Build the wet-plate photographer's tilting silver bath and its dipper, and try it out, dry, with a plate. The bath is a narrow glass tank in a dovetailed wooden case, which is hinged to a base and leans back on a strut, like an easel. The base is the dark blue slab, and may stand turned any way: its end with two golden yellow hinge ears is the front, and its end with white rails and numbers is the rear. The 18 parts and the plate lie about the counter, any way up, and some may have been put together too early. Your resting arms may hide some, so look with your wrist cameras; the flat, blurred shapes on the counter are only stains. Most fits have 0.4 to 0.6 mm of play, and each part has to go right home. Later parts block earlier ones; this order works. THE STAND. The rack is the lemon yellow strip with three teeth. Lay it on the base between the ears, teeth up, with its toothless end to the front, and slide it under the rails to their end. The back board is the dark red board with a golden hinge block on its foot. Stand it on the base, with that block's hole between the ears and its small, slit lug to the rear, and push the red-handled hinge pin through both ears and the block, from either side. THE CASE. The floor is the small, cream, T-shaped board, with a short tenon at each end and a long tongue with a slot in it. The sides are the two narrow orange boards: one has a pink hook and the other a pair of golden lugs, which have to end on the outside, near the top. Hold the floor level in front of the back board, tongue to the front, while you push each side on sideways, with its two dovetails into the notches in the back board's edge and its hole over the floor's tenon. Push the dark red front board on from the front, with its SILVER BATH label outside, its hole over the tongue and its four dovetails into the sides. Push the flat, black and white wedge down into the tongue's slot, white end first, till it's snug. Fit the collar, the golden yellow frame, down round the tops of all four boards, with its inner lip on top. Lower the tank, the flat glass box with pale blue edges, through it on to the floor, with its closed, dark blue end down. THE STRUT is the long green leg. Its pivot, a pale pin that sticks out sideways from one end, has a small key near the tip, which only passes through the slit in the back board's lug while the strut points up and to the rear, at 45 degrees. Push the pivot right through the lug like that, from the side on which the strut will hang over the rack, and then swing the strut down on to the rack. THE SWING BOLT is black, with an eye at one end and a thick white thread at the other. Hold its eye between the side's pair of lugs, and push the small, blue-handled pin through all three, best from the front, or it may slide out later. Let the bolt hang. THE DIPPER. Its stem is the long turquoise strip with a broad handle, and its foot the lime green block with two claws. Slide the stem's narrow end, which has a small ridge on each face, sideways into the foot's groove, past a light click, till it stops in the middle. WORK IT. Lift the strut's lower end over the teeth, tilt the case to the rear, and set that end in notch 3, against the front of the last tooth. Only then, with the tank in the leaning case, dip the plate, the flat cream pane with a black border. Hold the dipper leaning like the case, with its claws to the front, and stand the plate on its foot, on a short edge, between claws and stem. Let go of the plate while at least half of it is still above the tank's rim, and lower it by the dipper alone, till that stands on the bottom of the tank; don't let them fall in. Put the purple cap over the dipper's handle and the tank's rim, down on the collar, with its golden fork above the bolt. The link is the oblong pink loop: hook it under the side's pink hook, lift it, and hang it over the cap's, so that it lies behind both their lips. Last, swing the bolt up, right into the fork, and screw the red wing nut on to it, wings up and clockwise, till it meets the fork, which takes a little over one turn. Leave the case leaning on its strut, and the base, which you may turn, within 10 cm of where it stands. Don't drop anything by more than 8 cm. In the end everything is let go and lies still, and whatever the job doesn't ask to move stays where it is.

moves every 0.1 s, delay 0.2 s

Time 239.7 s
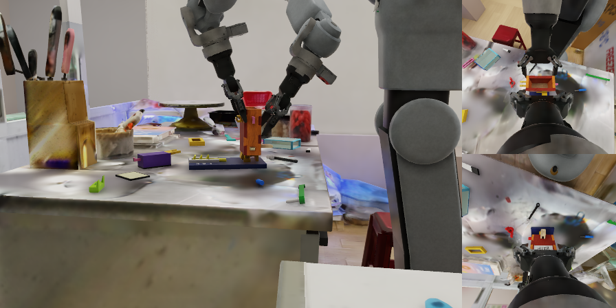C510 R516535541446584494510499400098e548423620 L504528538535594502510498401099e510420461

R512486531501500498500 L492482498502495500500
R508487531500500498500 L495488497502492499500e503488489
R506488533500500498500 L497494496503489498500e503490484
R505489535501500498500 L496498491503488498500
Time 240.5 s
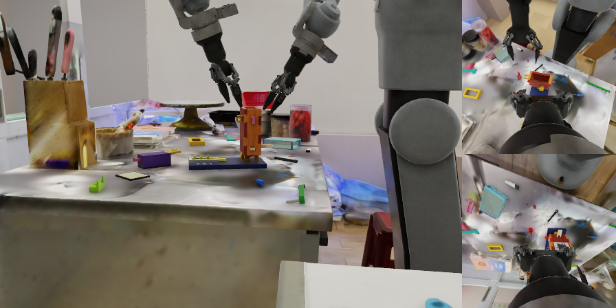C510 R520526564450586494512500401098e576411641 L500522534537591519535505406099e512416448

R492494537500501499500 L500505488504488496500
R492496537 L500506487504488496500
R489496536501501499500 L501508486503488495500e505503479
R489497536 L502508487503489495500e505504480
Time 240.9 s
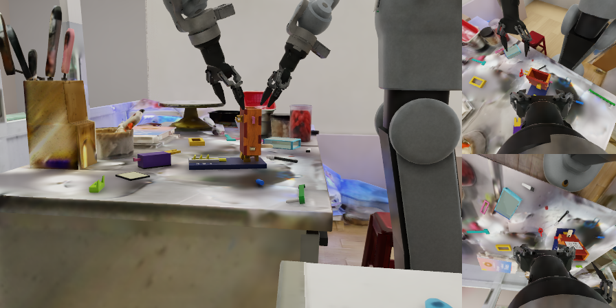C510 R519523578452587493512499401098e594411648 L499523530537588530551508414099e513417438

R487497536501501499500e531513509 L500508486502489495500
R487500536e525513507 L500507488503488494500
R484500535500501499500 L500508488503488494500
R485501535 L500508488503489495500
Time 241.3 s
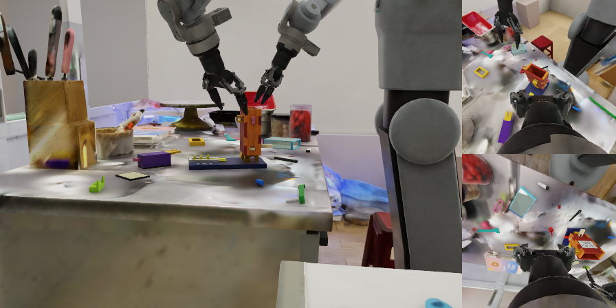C510 R514523593454589494513500401098e606414652 L499526524538583542567507426099e516421428

R483502535500501498500 L501507489503489494500
R483503534 L501507490503489493500
R481503535501501499500 L500508490503489494500
R481506533501501498500e486486495 L499506492503489494500
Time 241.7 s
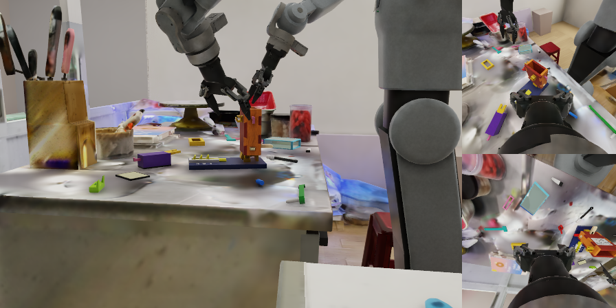C510 R507523606456589493513499401098e608414652 L499529520537577552578504438099e519425420

R480508532e479482493 L500504493503490493500
R480507532502500498500 L500504494503490493500
R479509531 L498503496502494496500
R477512529501500498500 L499501498
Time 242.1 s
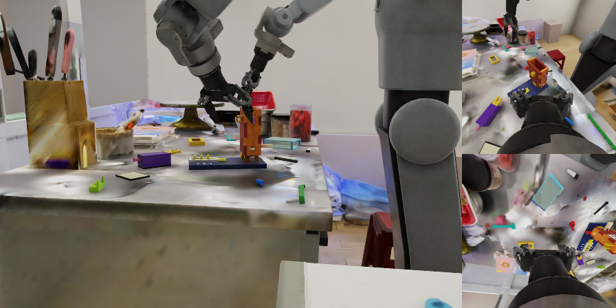C510 R500525616457590494513499401098e603411650 L499530518536572559586499448099e521427416

R477512527501500498500e469489489
R475513525502500498500e464489487
R475516524502500497500
R476517521501500497500
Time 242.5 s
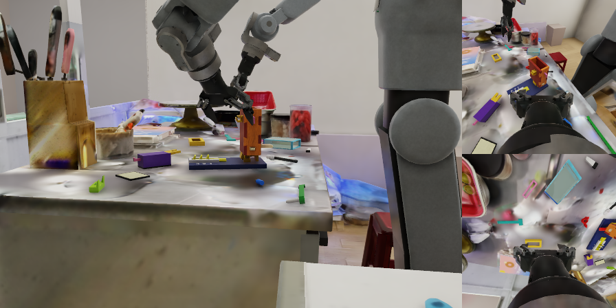C510 R490529626459591494514500401098e592409647 L499531517536571560586499450099e522429414

R473518516
R472521512501500498500
R475521508501500497500e461508482 Le499494503
R483513506e473503486 Le499494503
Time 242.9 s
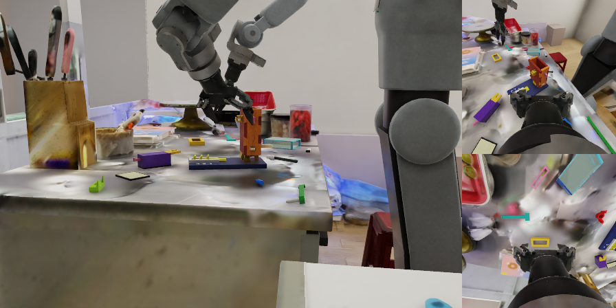C510 R480537633462593494514500401098e580410642 L499531517536571560586499450099e522428414

R488512503
R490514499500500498500 L500502499
R490514496
R490510497
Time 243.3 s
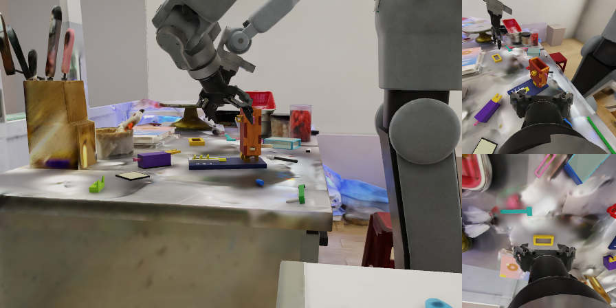C510 R474542634465593495514500401098e570412638 L499531517536571560586499450099e521427415

R493508498
R494507497e487501491
R495506497e488500491
R497506499501500498500
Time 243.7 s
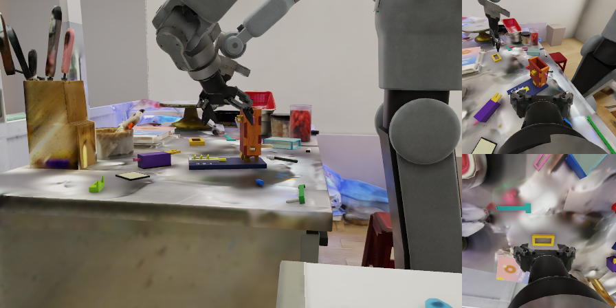C510 R470544633464593494514499401098e565415635 L499531517536571560586499450099e521427415

R498506499
R497506498
R497505498
R498504498
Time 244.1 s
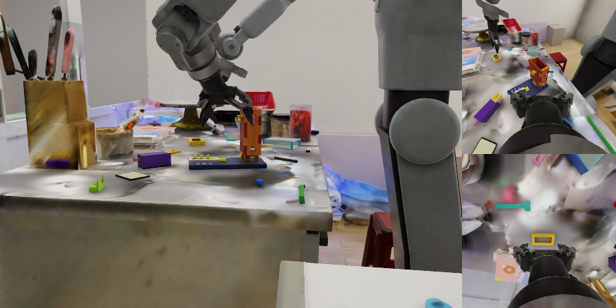C510 R469546633466594495514500401098e562415633 L499531517536571560586499450099e521427415

R499503498
R500502498
R500502498
R500502498
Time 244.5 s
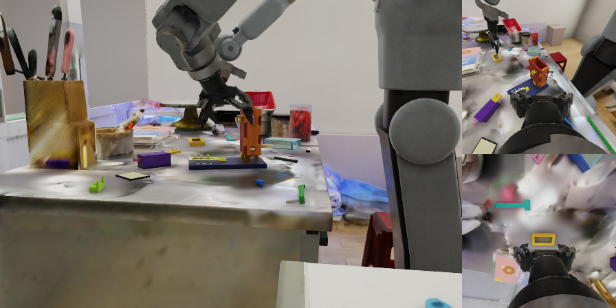C510 R468547633466594495514500401098e561416633 L499531517536571560586499450099e521427415

R500502498
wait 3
R498510498
R496518497
R499515498
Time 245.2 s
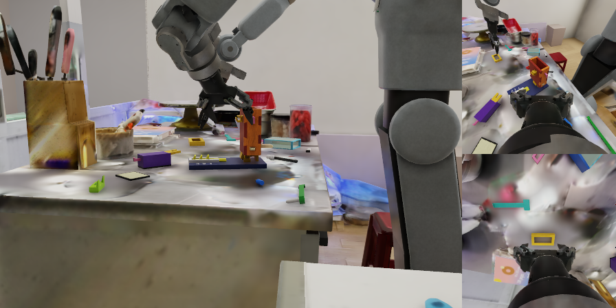C510 R467549632466594495514500401098e560417632 L499531517536571560586499450099e521427415

R498512499
R496512499501499500500
R497514498
R498508500
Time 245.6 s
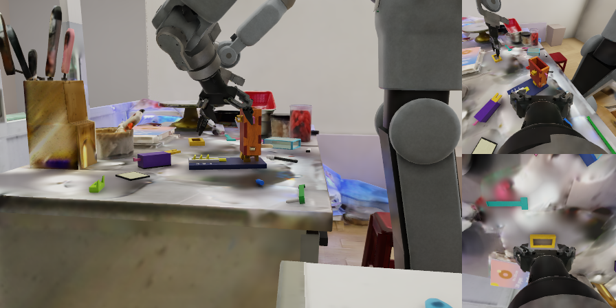C510 R466555631466594495514500401098e557421631 L499531517536571560586499450099e521427415

R498505501
R498505501
R498506500
R498506500
